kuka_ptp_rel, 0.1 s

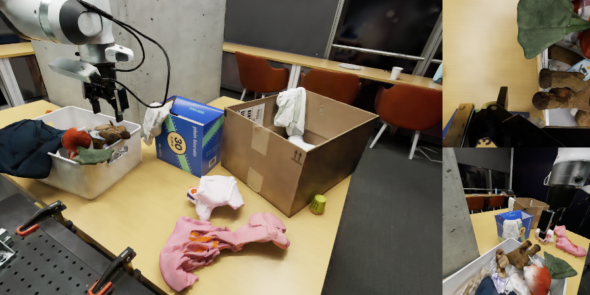R joints 12 19 7 -115 -1 135 14, 571 197 273, -1 3 -100, -10 99 3, 89. Camera 169 -445 612, 73 43 -52, 54 -84 7

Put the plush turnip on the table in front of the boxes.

PTP_REL {A1 0.67, A2 0.03, A3 0.22, A4 -0.03, A5 -0.39, A6 0.12, A7 0.84}
GRIP(88.4)
